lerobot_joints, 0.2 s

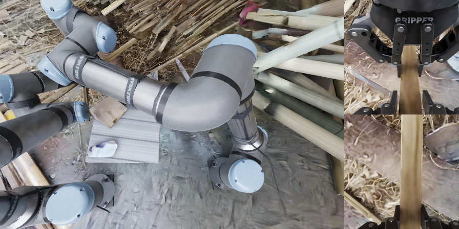R joints -34 -129 -61 -73 85 100, 572 256 182, 14 5 -99, -69 -71 -14, 29. L joints 88 -82 135 -190 -118 34, 533 295 186, 62 -49 -61, -70 -70 -13, 37. Camera 75 -1 765, 33 -11 -94, -13 -99 7
{"right_j1.pos": -34.3, "right_j2.pos": -129.1, "right_j3.pos": -61.0, "right_j4.pos": -72.9, "right_j5.pos": 84.6, "right_j6.pos": 100.0, "right_grip.pos": 33, "left_j1.pos": 87.9, "left_j2.pos": -81.8, "left_j3.pos": 135.4, "left_j4.pos": -189.5, "left_j5.pos": -118.0, "left_j6.pos": 34.2, "left_grip.pos": 42}

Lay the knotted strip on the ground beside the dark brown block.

{"right_j1.pos": -34.3, "right_j2.pos": -129.1, "right_j3.pos": -61.0, "right_j4.pos": -72.9, "right_j5.pos": 84.6, "right_j6.pos": 100.0, "right_grip.pos": 0, "left_j1.pos": 87.9, "left_j2.pos": -82.2, "left_j3.pos": 135.5, "left_j4.pos": -189.2, "left_j5.pos": -118.0, "left_j6.pos": 34.2, "left_grip.pos": 0}
